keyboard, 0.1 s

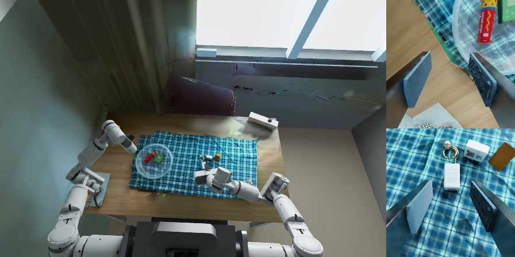R 81 1224 408, -9 82 57, 99 0 16, 43. L -355 1155 506, 6 99 8, 75 1 -67, 41. Camera 1288, 1 87 49, 100 -1 0

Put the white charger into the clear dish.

R> d1 f1 L> x1
